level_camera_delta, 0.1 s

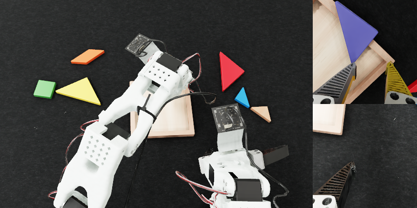R 132 506 147, 0 85 52, 98 -11 19, 110. L 58 509 277, 13 97 22, 68 -24 69, 30. Camera 540, 3 90 43, 100 -3 0

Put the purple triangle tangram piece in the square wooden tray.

R499498501 L500500500500500500515
